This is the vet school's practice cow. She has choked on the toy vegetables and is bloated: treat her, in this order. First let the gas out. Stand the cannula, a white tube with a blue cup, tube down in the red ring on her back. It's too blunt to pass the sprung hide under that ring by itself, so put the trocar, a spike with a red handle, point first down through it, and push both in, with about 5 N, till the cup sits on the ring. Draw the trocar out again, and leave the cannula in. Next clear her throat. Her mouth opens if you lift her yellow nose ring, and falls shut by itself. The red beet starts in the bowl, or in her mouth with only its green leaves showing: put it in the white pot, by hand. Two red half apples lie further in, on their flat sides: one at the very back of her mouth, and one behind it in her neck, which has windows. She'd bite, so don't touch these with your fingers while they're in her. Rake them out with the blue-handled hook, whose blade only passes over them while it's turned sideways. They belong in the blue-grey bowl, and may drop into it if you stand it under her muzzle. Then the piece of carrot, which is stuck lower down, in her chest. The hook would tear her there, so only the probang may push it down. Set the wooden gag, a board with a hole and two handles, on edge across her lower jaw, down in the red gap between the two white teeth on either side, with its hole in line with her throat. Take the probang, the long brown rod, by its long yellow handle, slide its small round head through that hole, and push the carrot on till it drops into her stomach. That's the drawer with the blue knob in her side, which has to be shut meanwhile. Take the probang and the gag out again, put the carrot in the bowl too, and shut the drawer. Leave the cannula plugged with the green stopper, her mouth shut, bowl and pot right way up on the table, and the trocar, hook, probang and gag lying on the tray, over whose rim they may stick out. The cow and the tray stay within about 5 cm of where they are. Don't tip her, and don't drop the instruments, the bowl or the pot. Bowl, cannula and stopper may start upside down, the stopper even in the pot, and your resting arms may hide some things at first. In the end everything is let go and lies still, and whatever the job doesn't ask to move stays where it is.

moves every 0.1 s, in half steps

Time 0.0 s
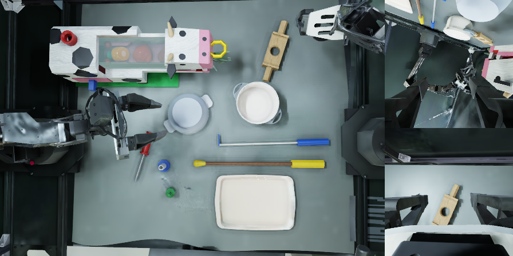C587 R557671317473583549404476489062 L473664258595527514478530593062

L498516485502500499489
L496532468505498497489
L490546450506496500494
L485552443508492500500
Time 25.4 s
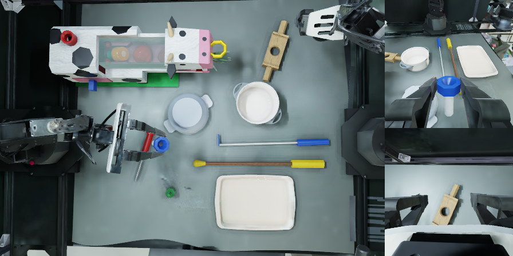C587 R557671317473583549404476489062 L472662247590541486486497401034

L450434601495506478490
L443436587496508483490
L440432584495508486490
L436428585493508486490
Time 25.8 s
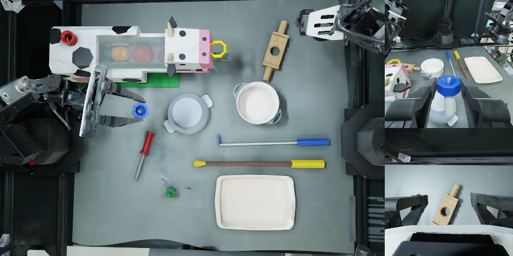C587 R557671317473583549404476489062 L463649264594530484484497401034

L431432586493508488490
L438444575494506490490
L445456563494506492490
L450464553494506492490
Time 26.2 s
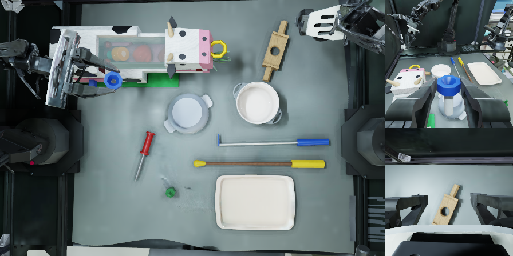C587 R557671317473583549404476489062 L452639278595524481481496402034

L466474537496506493490
L461480540496504493490
L456480543496506491490
L445476556497504489490
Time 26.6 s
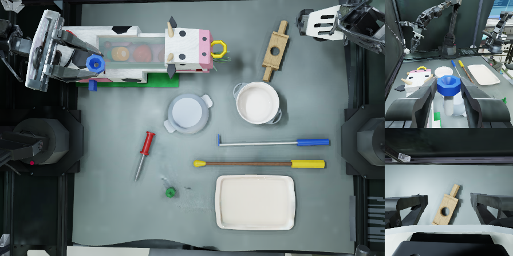C587 R557671317473583549404476489062 L444635285596519479479497402034

L459482541496502493490
L457488541496504491490
L452490544497506489490
L441490555495504486490
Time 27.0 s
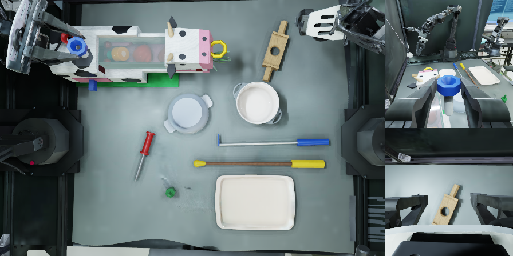C587 R557671317473583549404476489062 L436633293596514477477498403034

L455494540496502491490
L455502538497504489490
L449510541495506486490
L440514551494504484490
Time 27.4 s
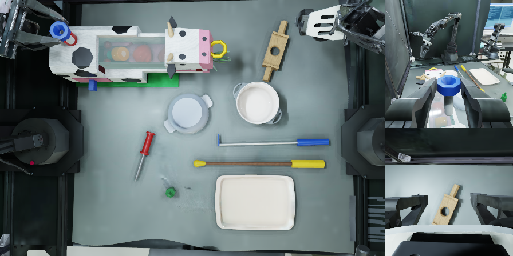C587 R557671317473583549404476489062 L427634301597507476476498403034

L446526542493504486490
L457534533495504486490
L468534521497504489490
L478526515496504491490
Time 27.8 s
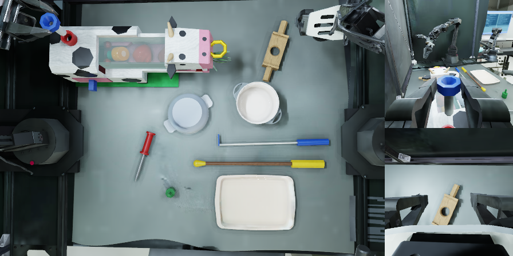C587 R557671317473583549404476489062 L420639307597500474474499403034

L486524507495502495490
L494522500495502497490
L496520499
L499520498
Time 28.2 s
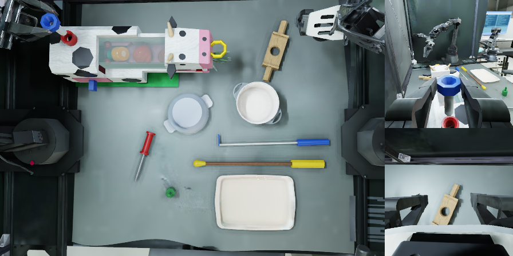C587 R557671317473583549404476489062 L418643308597499474474499403034

L499520498
L500520494495500497490
L500518492493502496490
L500508494497502497490
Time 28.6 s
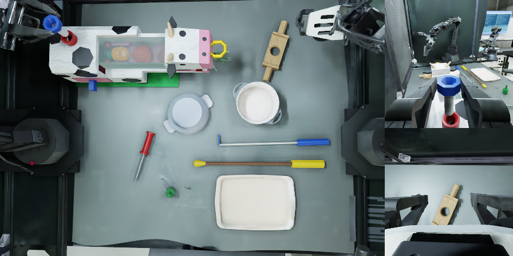C587 R557671317473583549404476489062 L418645308597499474474499403034

L501500496499502498490
L501498496
L501498494
L501500496
L501500496
L501498494
L501500496
L501498496
L501500496
L501500496
L501498494
L501498494
L501500496
L501500496
L501500496
L501498494
L501500496
L501498496
L501498496
L501498496
L501500496
L501500496
L501500496
L501500496
L501500496
hold
L499510498
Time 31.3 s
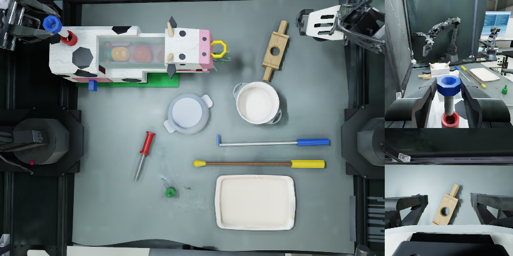C587 R557671317473583549404476489062 L418645308596498473473499404034

L497520497496500501490
L497526495
L497528497
L499528498
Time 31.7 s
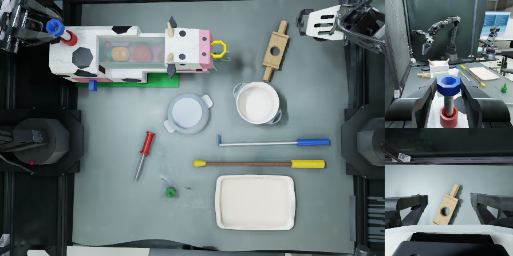C587 R557671317473583549404476489062 L417649308596498473473498404034

L499526498
L499518498
L499516498
L500516498
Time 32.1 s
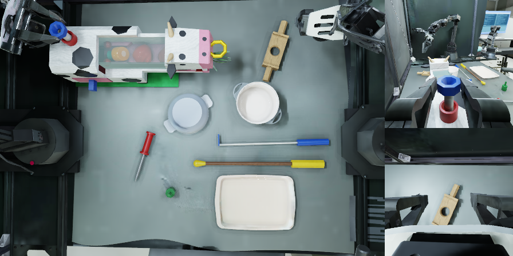C587 R557671317473583549404476489062 L417652308596498473473498404034

L499518498
L499520498
L499514498
L500508500
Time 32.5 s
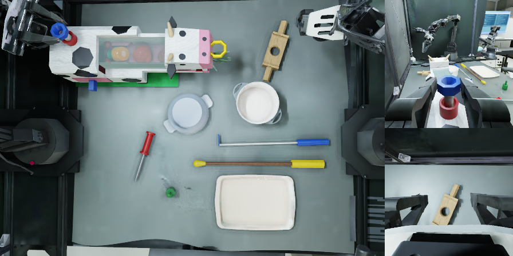C587 R557671317473583549404476489062 L417654308596498473473498404034

L500504500500500502490
L500504500
L500504500
L500504500
L500504498
L500504498
L500504500
L500504498
L500504498
L500504498
L500504500
L500504500
L500504498
L500504498
L500504498
L500504500
L500504500
L500504500
L500504500
L500504500500500502522
L500504500501500502522
L500504500500500502518
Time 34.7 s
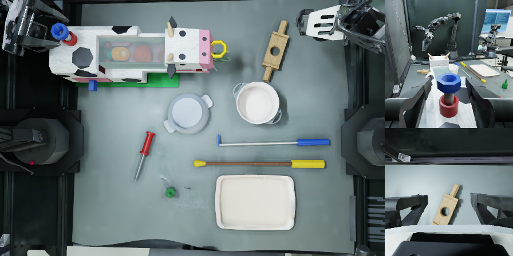C587 R557671317473583549404476489062 L417655308596499473473498404053

hold
L480482505
L463468509
L447456514504502499494
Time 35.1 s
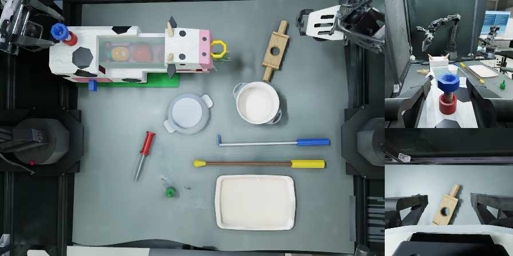C587 R557671317473583549404476489062 L414653308596499473473497404053

L443448515508504502494
L463448501515510506500
L480450489520516511500
L502458476527522515500
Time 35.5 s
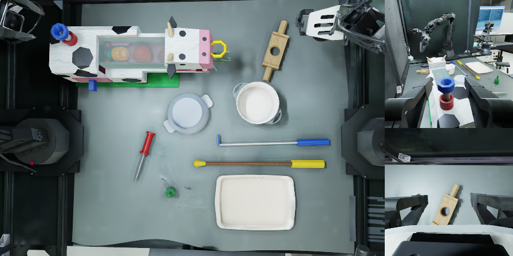C587 R557671317473583549404476489062 L408646308595505468468502405048

L514462468531528518500
L528468462532530520500
L532472461532530520500
L535476457534530519500
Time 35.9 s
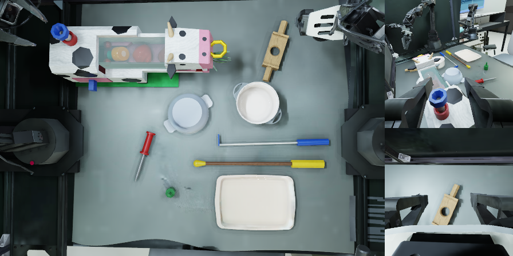C587 R557671317473583549404476489062 L412642302587521455452512413048

L537478458534530519500
L540482456534532519500
L542484455534530519500
L542486455533530518500
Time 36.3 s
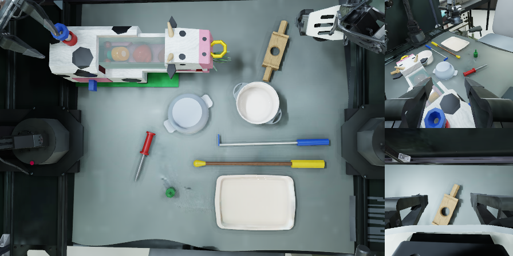C587 R557671317473583549404476489062 L419641294574540446435519426048

L542488455533530516500
L545492453533532516500
L545494451535532517500
L545498451533532515500
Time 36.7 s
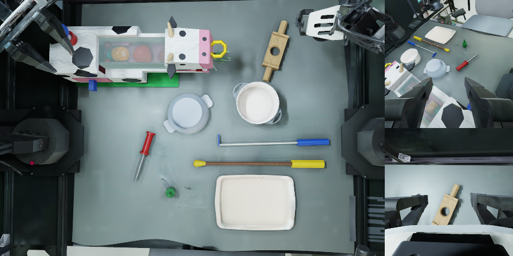C587 R557671317473583549404476489062 L426641285558557441420523444048

L546502450533532515500
L546514448529532515500
L547522444529532515500
L530514462518522509500
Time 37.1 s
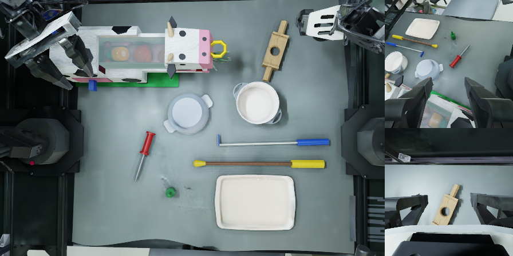C587 R557671317473583549404476489062 L434644275541571442409523464048

L530520462518522509500
L533530459520524511500
L531524460516522508500
L530530456515522508500
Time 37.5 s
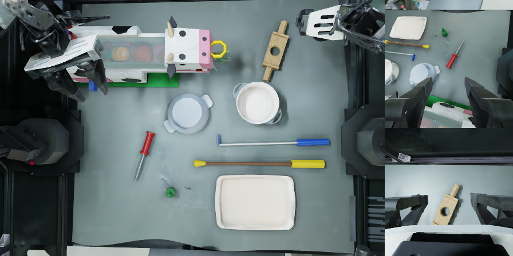C587 R557671317473583549404476489062 L439649268529578445404521479048

L531538456516522510500
L529536460514522510500
L531540456514524510500
L531550456516526510500
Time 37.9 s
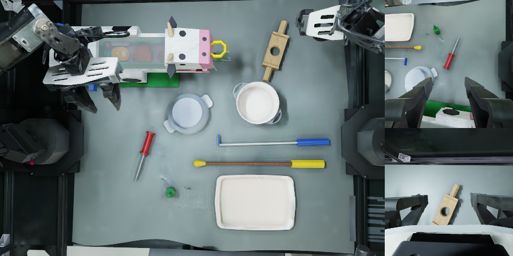C587 R557671317473583549404476489062 L444656261518585450402517494048

L529546458514524510500
L529550458514524510500
L529556460514524510500
L529558460514524510500
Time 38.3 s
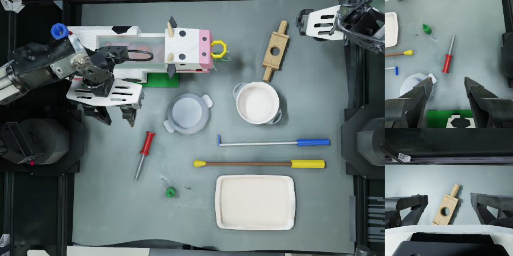C587 R557671317473583549404476489062 L449665254506589456401511510048

L526564461513522507500
L523570465512522509500
L523574467512522509500
L516552477509516506500
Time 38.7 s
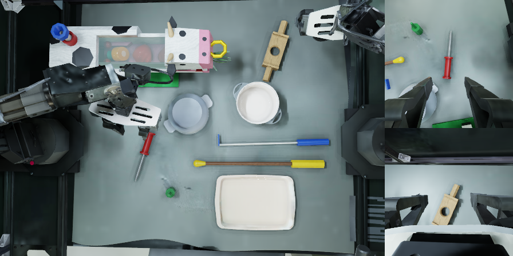C587 R557671317473583549404476489062 L453676248496592462403506523048

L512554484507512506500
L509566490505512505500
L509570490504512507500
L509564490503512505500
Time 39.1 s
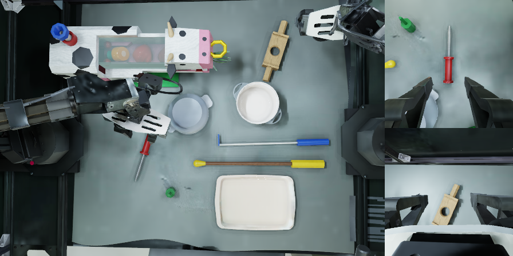C587 R557671317473583549404476489062 L455687246491593464404502529048

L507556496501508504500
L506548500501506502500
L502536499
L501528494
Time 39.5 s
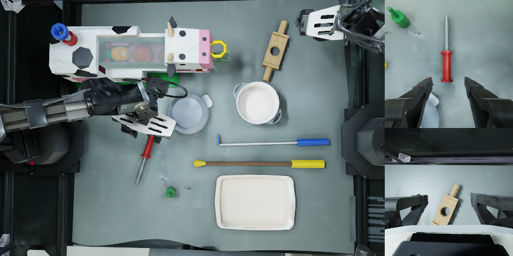C587 R557671317473583549404476489062 L456695246488593465405500531048

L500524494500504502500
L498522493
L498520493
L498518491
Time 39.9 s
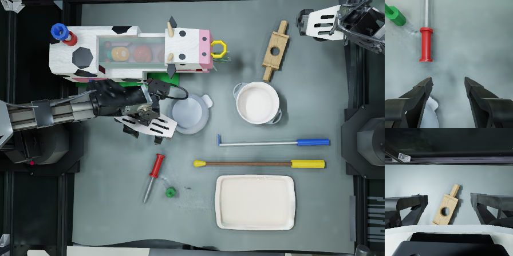C587 R557671317473583549404476489062 L456699246487593465405499532048

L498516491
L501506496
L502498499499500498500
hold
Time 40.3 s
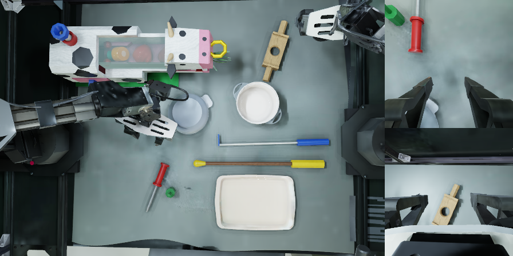C587 R557671317473583549404476489062 L456700245488593465405500532048

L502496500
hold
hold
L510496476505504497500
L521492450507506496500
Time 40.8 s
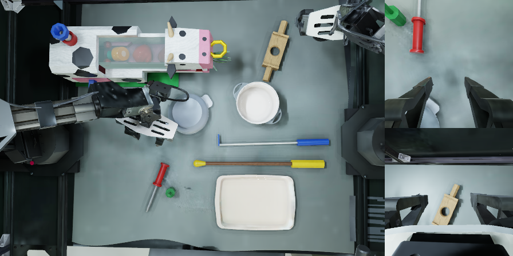C587 R557671317473583549404476489062 L456700243488593465405500532048

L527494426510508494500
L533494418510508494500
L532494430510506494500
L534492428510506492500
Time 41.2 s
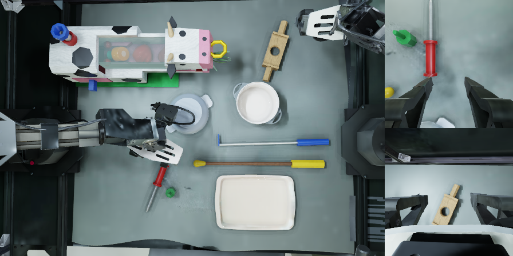C587 R557671317473583549404476489062 L460700230488595471407499535048

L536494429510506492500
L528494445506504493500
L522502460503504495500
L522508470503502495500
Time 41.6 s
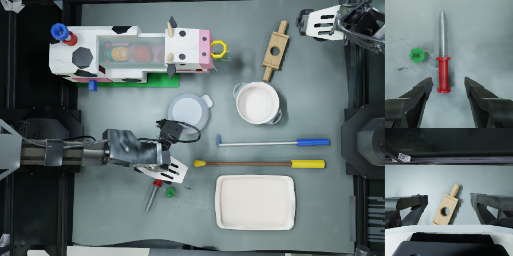C587 R557671317473583549404476489062 L462701222489596475407499538048

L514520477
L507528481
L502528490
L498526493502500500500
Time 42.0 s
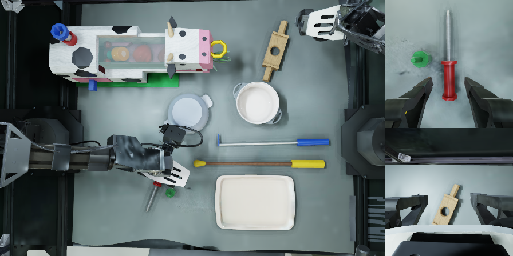C587 R557671317473583549404476489062 L464705219491597476407500538048

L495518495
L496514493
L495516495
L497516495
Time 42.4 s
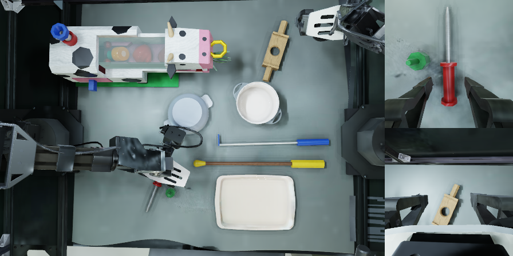C587 R557671317473583549404476489062 L464708219490597476407500538048

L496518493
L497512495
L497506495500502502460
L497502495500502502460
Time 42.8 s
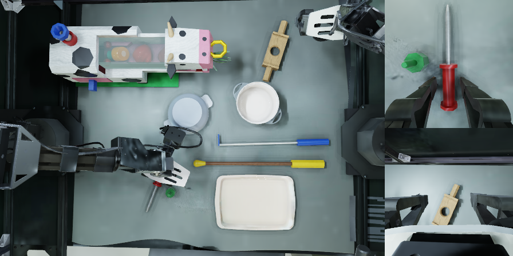C587 R557671317473583549404476489062 L463710219490597476407499537026

L499500496500502500466
L501498496500500498484
L501498496500500498484
L499500498500502500484
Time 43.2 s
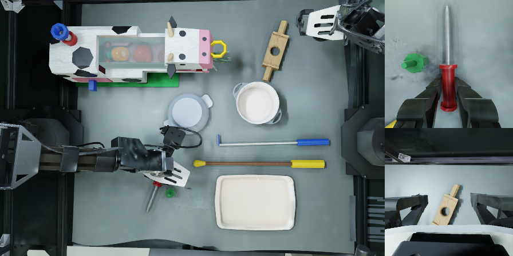C587 R557671317473583549404476489062 L463710218489597476407499537017

L500498498
L502498500500500500490
L504496501
L504496499
hold
L504496499
L502498499
L504498499
L504498499
L504498499
L504496499
L502498499
L504498499
L504496499
hold
L504496499
L502498499
L504498499
L502498499
L504498499
L502498499
L502498499
L502498499
L504498499
L502498499
L502498499
L504498499
L507470498499500496490
L508444500
L509414504500502492490
L510402511500504490490
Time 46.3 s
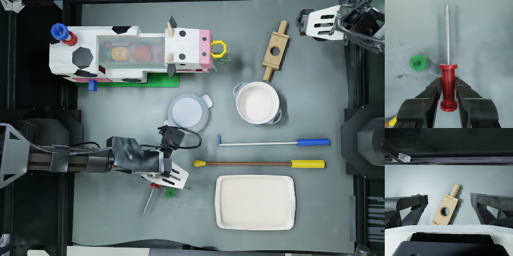C587 R557671317473583549404476489062 L463703219489597476408500539017

L502392533502508484490
L495386554503512480490
L489386576507516473490
L485390585508520469490
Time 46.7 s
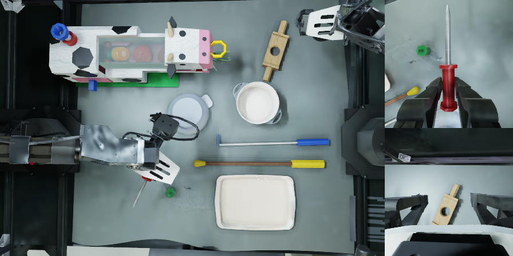C587 R557671317473583549404476489062 L461685228499598478412509547017

L480396590509522465490
L472406596510522467490
L468412595512520468490
L466418595512520468490
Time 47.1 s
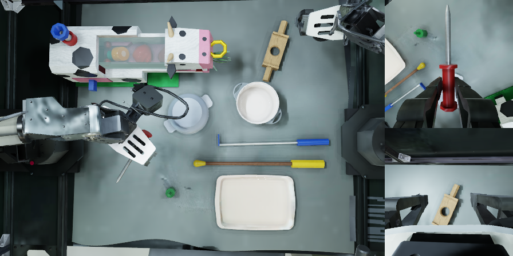C587 R557671317473583549404476489062 L457668244516597482424524560017

L467416593515520465490
L469414591515520463490
L468418587517518465490
L469420585517518465490
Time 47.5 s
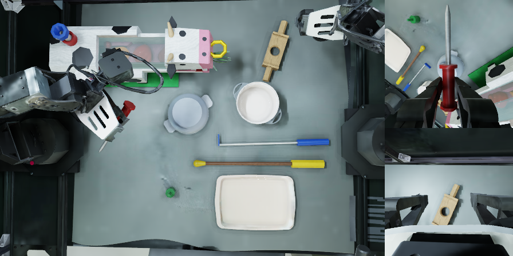C587 R557671317473583549404476489062 L450654259535593487439532573017

L470420581517516465490
L470416581519516464490
L470420577521514464490
L469420575521514464490
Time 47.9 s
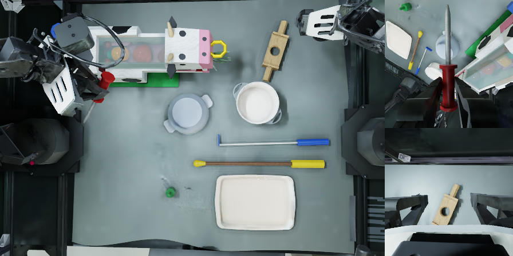C587 R557671317473583549404476489062 L444642273552585493456534583017

L470420571522514462490
L470422569522514462490
L469426566522512462490
L469428566523512465490
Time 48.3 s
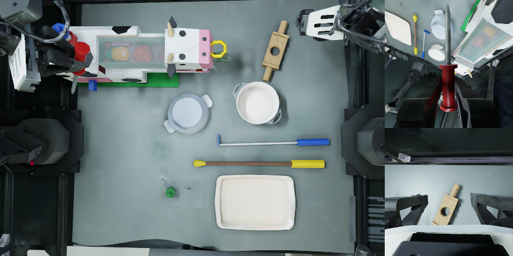C587 R557671317473583549404476489062 L437631284568573498471530591017

L468432564523512465490
L468434562524512463490
L467438560522512462490
L465442559524512463490
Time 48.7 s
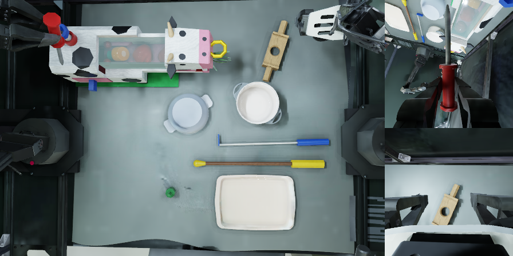C587 R557671317473583549404476489062 L431622294582557502484521597017

L461448556524512463490
L460452552524512461490
L459466548522512462490
L460478546519510464490
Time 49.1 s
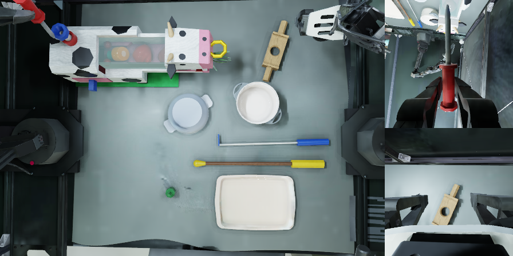C587 R557671317473583549404476489062 L424616303592539502494508600017

L476488531511506474490
L482504522507506479490
L484514517509506482490
L483516518506504483490
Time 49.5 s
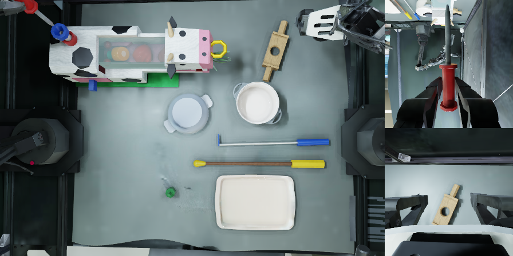C587 R557671317473583549404476489062 L420617306596529501499501600017

L488516514503502488490
L494516507500502492490
L499516504500502494490
L499516504500500494490
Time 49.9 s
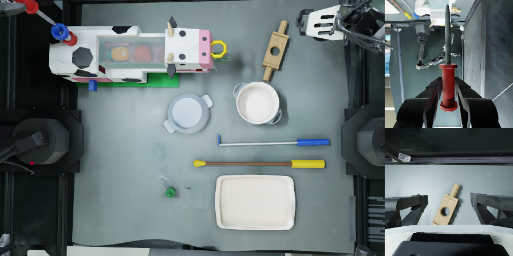C587 R557671317473583549404476489062 L419620307597526500500499600017

L499516504
L497518505
L497514505
L499508506
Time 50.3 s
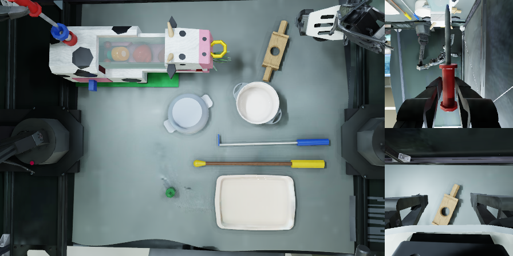C587 R557671317473583549404476489062 L418622307597525500500499600017

L499504506
L501502504
L501502504
L501502504
L499502504
L499502504
L501500504
L501500504
L501500504
L499500506
L501500504
hold
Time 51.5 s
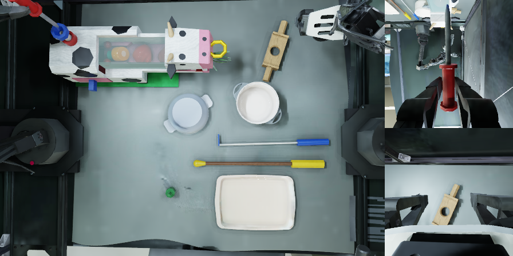C587 R557671317473583549404476489062 L418623307597525500500500600017

hold
hold
hold
hold
hold
